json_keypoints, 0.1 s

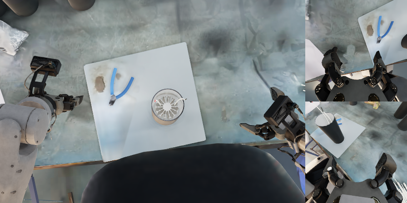R 287 -272 172, 63 61 -49, 69 -72 -1, 121. L 369 255 136, 40 -12 -91, -24 -97 2, 99. Camera 193 12 1015, 15 -1 -99, -9 -100 0
{"right": {"points": [211.5, -345.1, 230.6, 238.2, -221.5, 172.5, 335.3, -323.2, 171.0]}, "left": {"points": [320.6, 269.2, 245.4, 354.3, 197.3, 137.4, 382.8, 313.0, 135.1]}}

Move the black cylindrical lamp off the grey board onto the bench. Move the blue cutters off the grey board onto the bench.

{"right": {"points": [206.6, -330.6, 225.0, 229.4, -205.3, 168.9, 330.0, -303.6, 166.6]}, "left": {"points": [329.3, 243.9, 239.2, 359.2, 175.9, 129.2, 384.8, 286.4, 126.4]}}
